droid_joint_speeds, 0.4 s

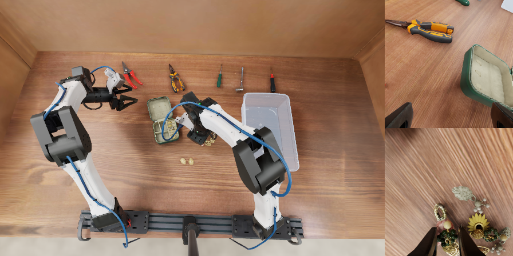R joints 35 120 87 -56 0 -24, 322 -28 29, 0 0 -100, 85 -53 0, 19. L joints 18 131 99 -52 60 71, 471 255 97, 33 -81 -48, -86 -47 19, 68. Camera 31 -4 857, 37 1 -93, 3 -100 0

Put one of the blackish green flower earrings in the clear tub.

[-0.15, -0.43, -0.12, -0.24, 0.01, 0.19, 0.83, 0.00, 0.00, 0.00, 0.00, 0.00, 0.00, 0.28]
